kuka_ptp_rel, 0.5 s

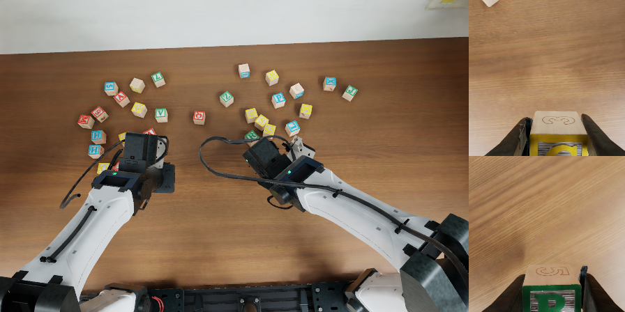R joints 38 93 55 -41 19 69, 277 -103 74, 34 -14 -93, -53 -85 -7, 29. L joints -10 82 43 -27 -2 -5, 304 200 71, 39 -3 -92, -7 -100 0, 29. Camera 69 24 793, 36 -1 -93, -4 -100 -1

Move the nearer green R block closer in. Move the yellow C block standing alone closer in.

R: PTP_REL {A1 0.07, A2 0.16, A3 -0.12, A4 -0.05, A5 0.05, A6 0.08}
R: GRIP(17.5)
L: PTP_REL {A1 0.12, A2 0.37, A3 0.04, A4 0.07, A5 0.24, A6 0.02}
L: GRIP(18.5)
